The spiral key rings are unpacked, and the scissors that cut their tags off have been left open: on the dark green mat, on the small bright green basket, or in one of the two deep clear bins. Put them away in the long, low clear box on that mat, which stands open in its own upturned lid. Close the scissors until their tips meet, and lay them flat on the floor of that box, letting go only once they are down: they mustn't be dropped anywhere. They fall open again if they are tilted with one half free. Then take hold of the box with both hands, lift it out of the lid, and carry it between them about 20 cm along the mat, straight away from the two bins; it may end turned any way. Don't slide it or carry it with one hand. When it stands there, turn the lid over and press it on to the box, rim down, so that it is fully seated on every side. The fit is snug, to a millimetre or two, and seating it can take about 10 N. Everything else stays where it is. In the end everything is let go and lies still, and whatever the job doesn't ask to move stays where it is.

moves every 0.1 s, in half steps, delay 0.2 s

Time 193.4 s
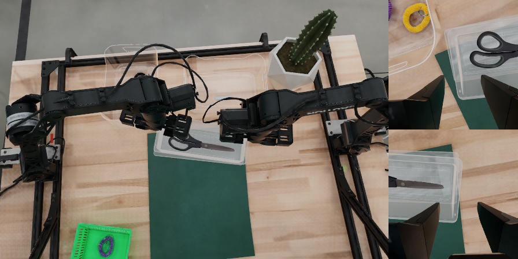C573 R532712310499600501600501493045 L465715317502600500598498482040

L502494500
L502494500
L502494500
L502494500
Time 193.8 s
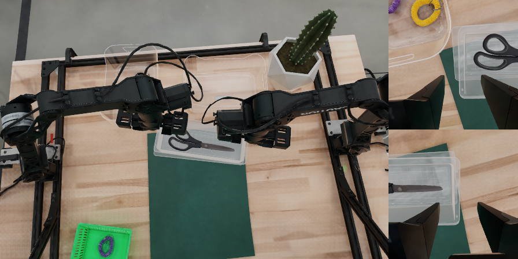C573 R532713310501600500599499487045 L464715317502600500599498490040

hold
hold
hold
hold
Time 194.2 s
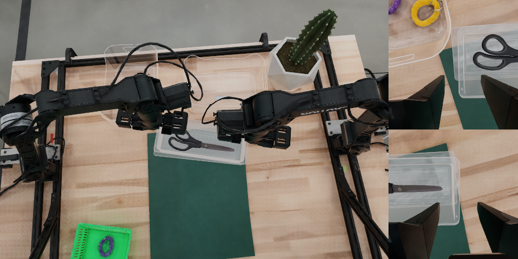C573 R532713310501600500599499487045 L464715317503600500599497490040

R498520500500500500495 L502518500
R496540498500500502495 L504540500
R496548498500500502494 L502548498
R496544498 L502546498500502498500
R498538500 L502540500500502498495
R500536500 L500538500500500500495
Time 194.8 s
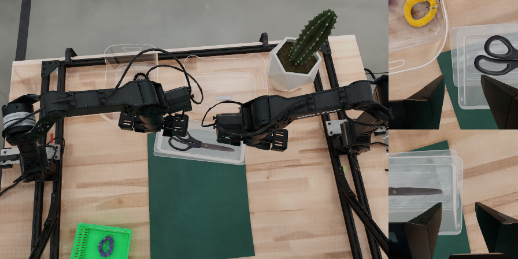C573 R531720309500600500599500487039 L465722317504600501599497490040

R500520500500500500480 L500520500500500500479
R500508500500500498480 L500508498500500500482
R498500500500500500488 L500500498500500500489
hold
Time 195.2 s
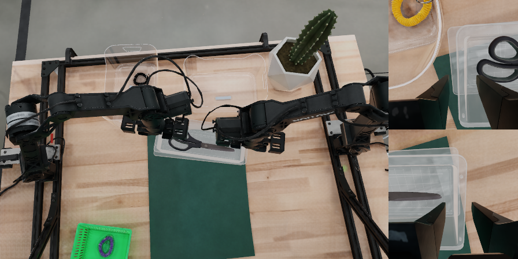C573 R531726309500600500599500487025 L465727317504600501599496490025

hold
hold
hold
R500500500500500500481 L500500500500500500481
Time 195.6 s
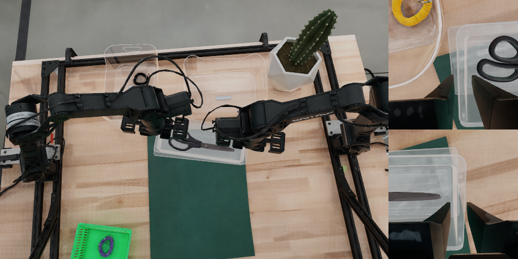C573 R532726309500600500599500487019 L465727317504600501599496490019

R500500500500500500481 L500502500500500500481
R498498500500500502489 L502500500500500500490
R498500500500500500489 L502500500500500500490
R498500500500500500489 L502500500500500500490
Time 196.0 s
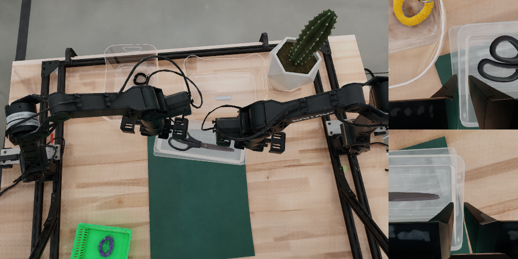C573 R532726309501600500599499487012 L464727317503600501599497490011

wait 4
R500482500 L500482500
R500464500 L500464500
R501458492 L501458494
R502460486 L500460486
R503476454 L503476452
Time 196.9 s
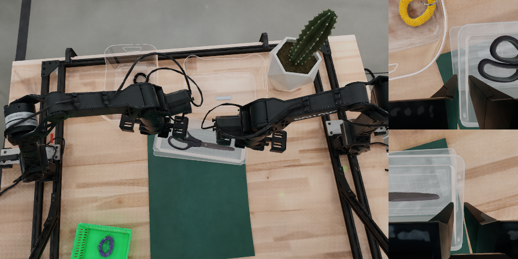C573 R532722309501600500599499487012 L464723317503600501599497490011

R505488424 L505488422
R509496404 L507498404
R507498402 L507500402
R507500402 L505500402
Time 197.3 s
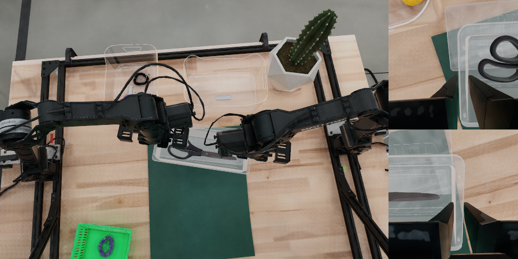C573 R533717298501600500599499487012 L465719306503600501599497489011

R507498402 L505500402
R507498404 L505500402498500500490
R507498404498500500490 L507500402
R505498418 L505500416
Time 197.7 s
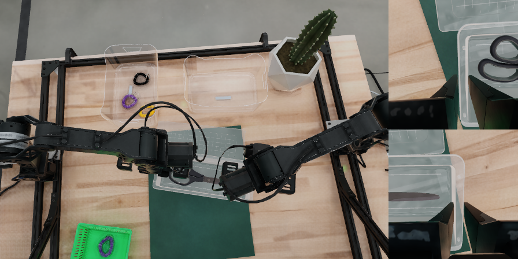C573 R534717278501600500599499487011 L467719286503600501599497489011

R506500430 L504500428
R503508452 L503508454
R502516468 L503518470
R501528488 L500528486
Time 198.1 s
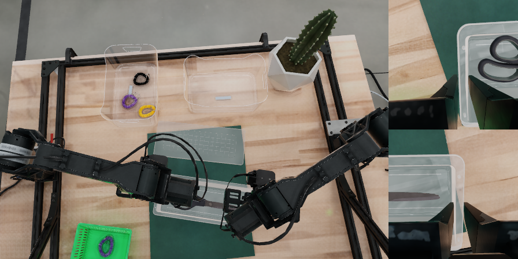C573 R535717262501600500599499488011 L468719270503600500599497489011

R498534496 L498534496
R500532502 L500532502
R500524502 L500526502
R500518502 L500520502
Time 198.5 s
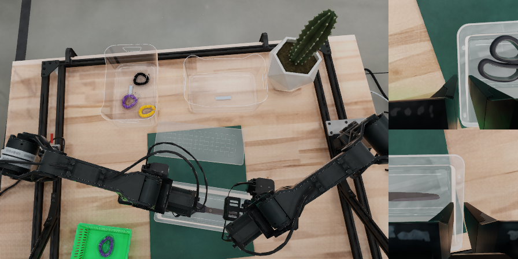C573 R535723259501600500599499487011 L468724267503600501599497489011

R500518502 L498518502
R500510502 L500510502
L500504502
hold
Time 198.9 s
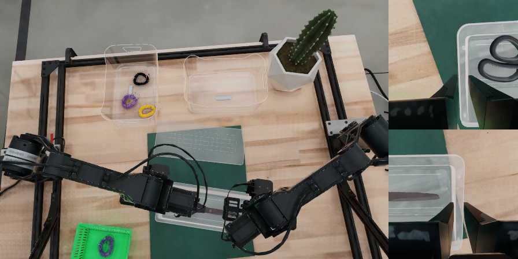C573 R535726259501600500599499487011 L468728267503600501599497489011

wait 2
R500500502500500500523 L498502502500500500524
R500500502500500500523 L498502502500500500524
R500502502500500500519 L500502502500500500519
hold
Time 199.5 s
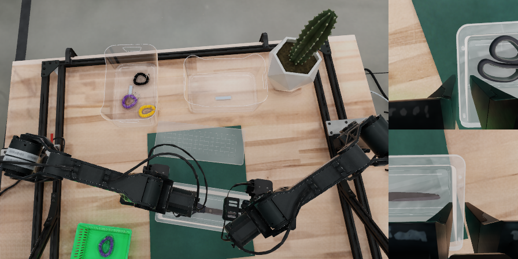C573 R535726259500600500599500487022 L468728267504600500599496489022

R502480500 L498480500
R502462500 L498462500
R501438508501500508500 L504442504500506500500
R500426516502500516500 L509432511500514500500
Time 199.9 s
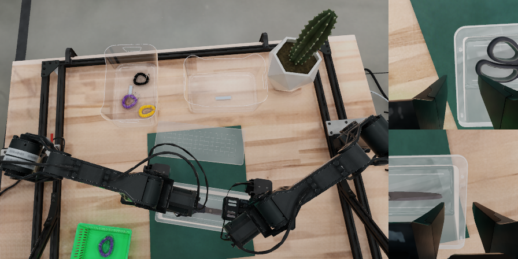C573 R535724259500600500599500487033 L469726267504600500599496489034

R501436542505500543500 L523446529502538498500
R503454565507500565500 L533468544504558498500
R507470581509500578500 L542484553504572498500
R505466581509500582500 L546488558504578498500
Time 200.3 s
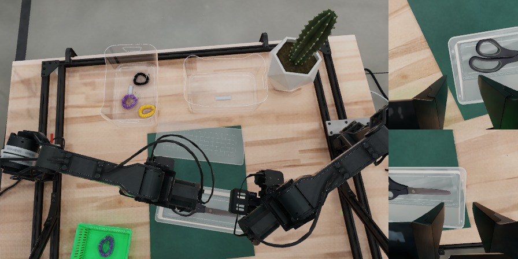C573 R536712265481598502597520488033 L471715271504600500596496473034

R507468583511500582505 L548490560504578498500
R509470584511502580505 L546492560504580498500
R510468586511502582500 L546492558504580496500
R510466586511500582500 L546490558502578496500
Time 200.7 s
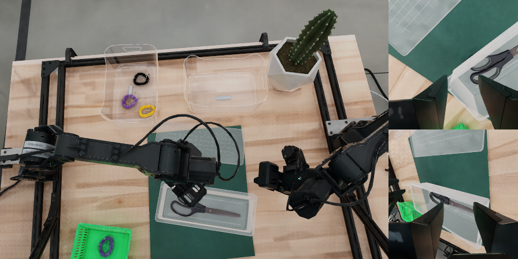C573 R538706282431572508572569491036 L479713283506600499569496428034

R508472567509500565500 L548490558504578498500
R508480551507502549500 L546490558504580498500
R503486523501500526500 L537494544504564498500
R501496508501500508500 L528494533502548498500
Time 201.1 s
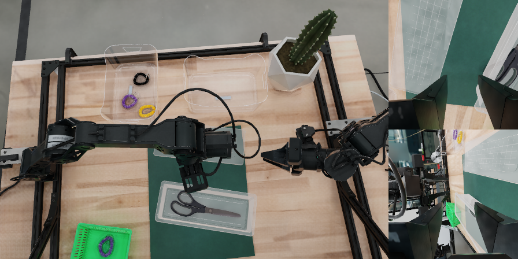C573 R540701296405529512529596497037 L489712296507600498521496402034

L514498518500522500500
L503498506500508500500
hold
hold
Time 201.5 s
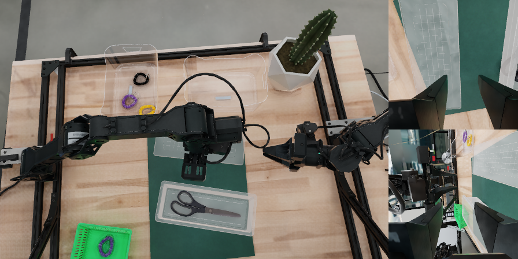C573 R540700298403522512522598498037 L493711303507600496492497400034

hold
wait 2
L500522500
L502542500
L502570500500500504493
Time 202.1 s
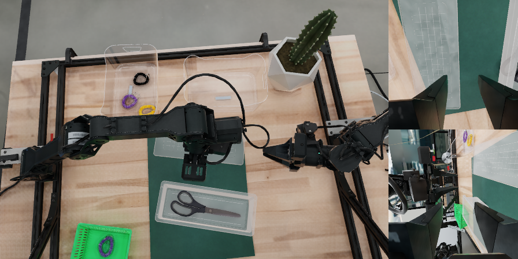C573 R540700298403522512522598498037 L493712303507600496493497400034

L502582500500500504493
L500588500500500502494
L500584500
L502568500
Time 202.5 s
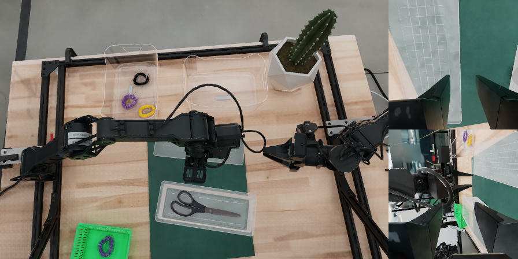C573 R540700298403522512522598498037 L493725303505600496493496400027

L502556500
L500538498
L500526498
L500512500
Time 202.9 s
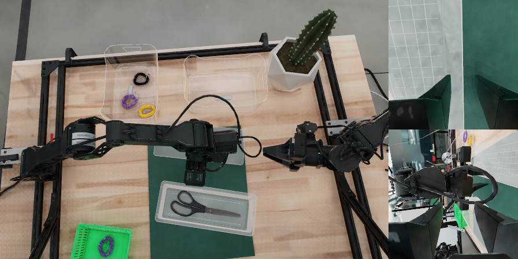C573 R540700298403522512522598498037 L493738303506600496493496400026

L500504502
L500504500500500500474
L500504500500500500474
L498504500500500502486
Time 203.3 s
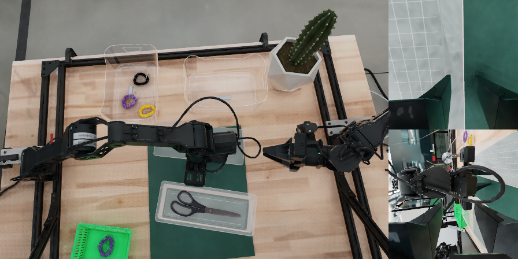C573 R540700298403522512522598498037 L494740303506600496493497400020

L496504500
L498504500
L498504500
hold
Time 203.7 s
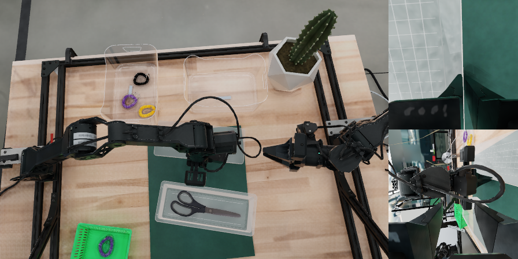C573 R540700298403522512522598498037 L494740303507600496493497400001

L498482500
L496464500
L497444492501500494499
R498502500 L500430484499500488499
R496500500 L497422473498502484499
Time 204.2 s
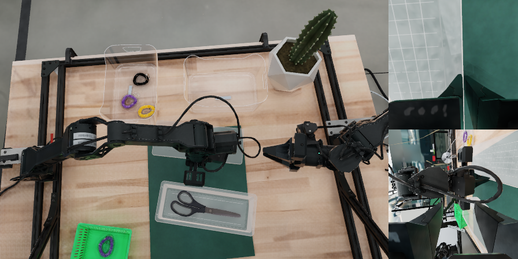C573 R540700298403522512522598498037 L492737302505600496493496400001

R496502502 L494416467498502480499
R496502502 L490412463499502478499
R494500501 L490412461499502478499
R496500500 L495428471498500482499
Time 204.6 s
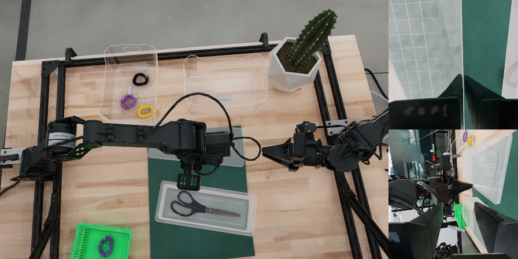C573 R540700298403522512522598498037 L491722297515599495491496400001

R496500500 L496444479497500488499
L499468490499500492499
L502484496
L502492500
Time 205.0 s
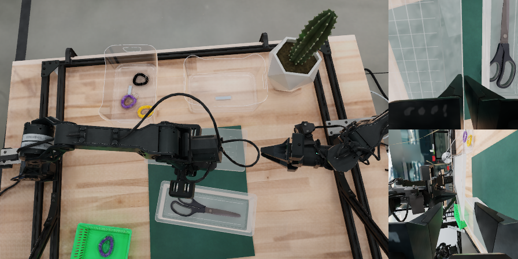C573 R539700298403522512522598498037 L490711292524597494490496401001

L502492500
L502494500
L504490500
L502494500
hold
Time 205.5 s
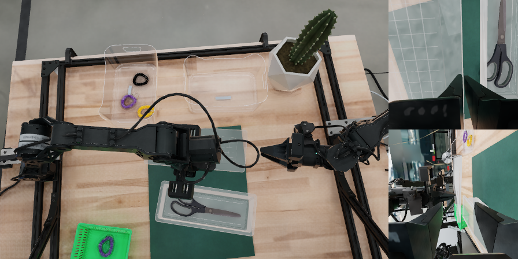C573 R539700298403522512522598498037 L490710291525596493490496401001

hold
hold
R490502501
R479504504
R465504506500500502493
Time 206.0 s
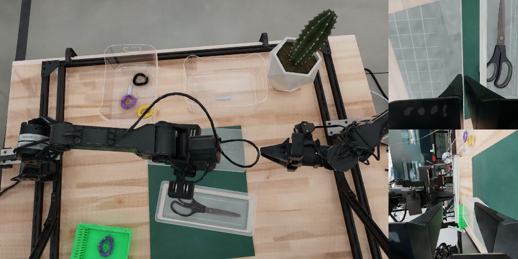C573 R539700299403522512522598498037 L490710291526596493490496401001

R455504505500498502493
R459504505500498502492
R468506502500500500495
R473506503500500500494
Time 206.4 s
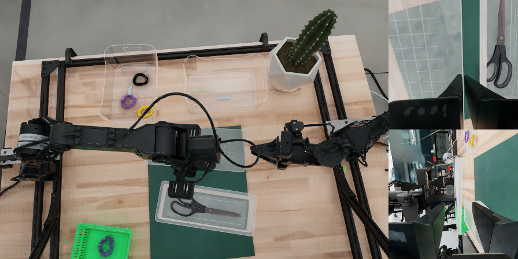C573 R532701300403521512521598498031 L490710291526596493490496401001

R475502503
R486502500500500500485
R494500499500500500487
R498500500500500500492
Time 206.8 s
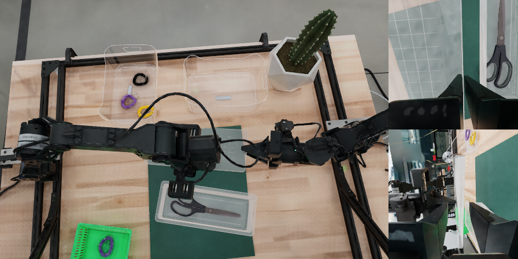C573 R527702300403521511521598497023 L490710291526596493490496401002

hold
hold
hold
R500500500500500500488
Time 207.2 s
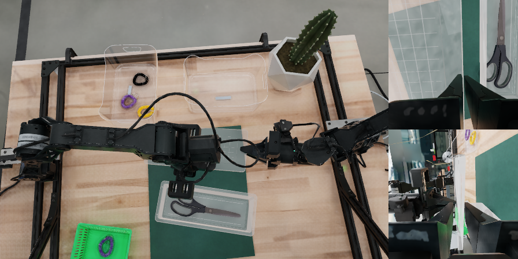C573 R526703300403521512521598498013 L490710291526596493490496401002

R500500500500500500488
R500500500500500500494
R500500500500500500494
R500500500500500500494
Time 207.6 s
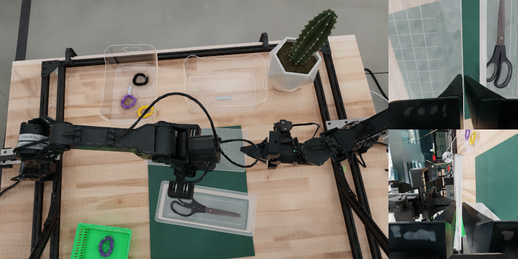C573 R526703300403522512521598498007 L490710291526596493490496401002

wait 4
L500500500500500502517
L500498500500500500517
L502498500500500500513
hold
hold
hold
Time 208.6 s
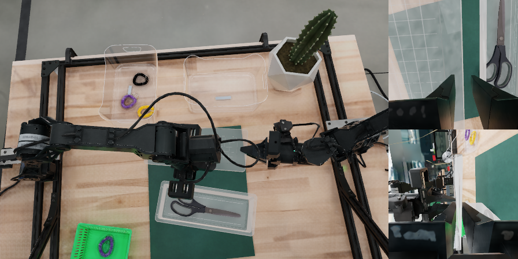C573 R526703300403522512521598498006 L490709291526596493490496401017

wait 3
L494484501
L490466501
R500498498518496498494 L477444493501500494506
R502496496537494496494 L465432486499500490506
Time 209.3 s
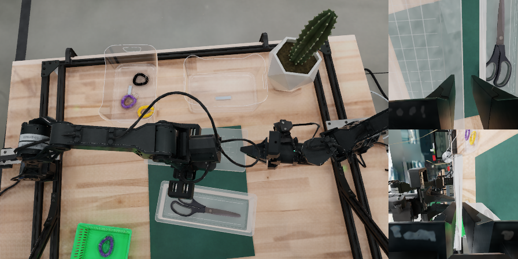C573 R526703300403522512521598498007 L489708291525597493490496401017

R503492490565490495494 L440444457497502475527
R503492488585486496494 L421462435494502461524
R501490488593484494494 L412472424493502453537
R501490488593484492494 L412468424493502453525
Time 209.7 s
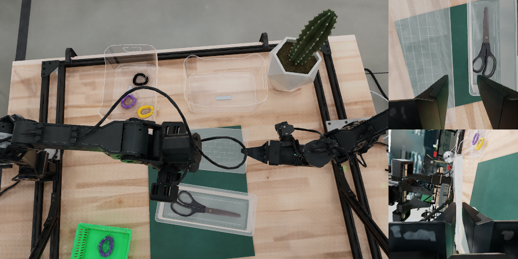C573 R527702299403519513523590538007 L478696284540591491488496401044

R504492484593486492494 L430474440494500463526
R504494482593486492494 L447480454495500471514
R504494478594486490494 L474490479498500486508
R505496474594486490494 L491496495
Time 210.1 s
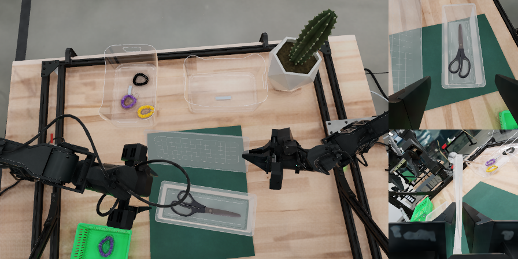C573 R527701297402516513520553582007 L465691272562578488487495401076

R506498468594486490494
R508500465593488492494
R508500461593488492494
R509502457594488490494
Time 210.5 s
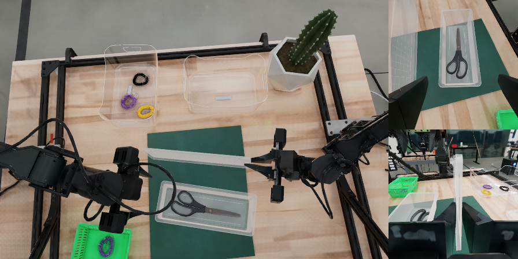C573 R528700291402514512511491599007 L463691271565575488487496401080

R509502455592490490494
R509504455592490490494
R510506451585490492494
R510512447581490493494
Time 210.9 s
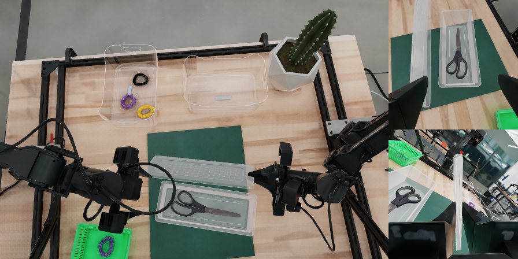C573 R530701283402513512500432574007 L463690271565575488487496401080

R513520439569494494494
R514524433561496495494
R514530433549498495494
R513532435543498495494
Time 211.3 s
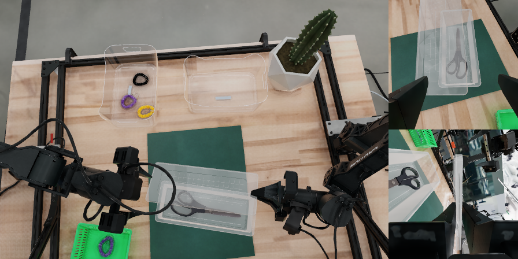C573 R532703272401511512493404528007 L463690271565575488487496401080

R509534459525500497494
R504536480510500499494
R500522498
R500506500
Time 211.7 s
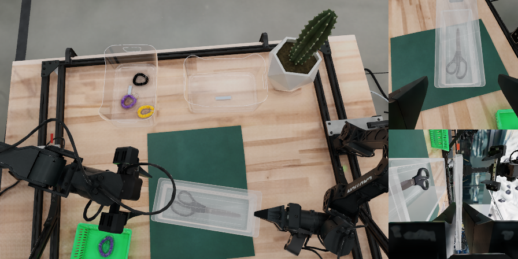C573 R535710261401510513490401504006 L463690271565575488487496401080

hold
hold
R502510502
R502518502
R502520502
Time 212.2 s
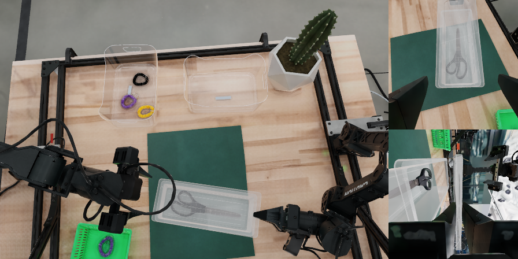C573 R535712261401510513490401504006 L463690270565575488487496401080

R500516500
R500514500
R502514500
R502508500
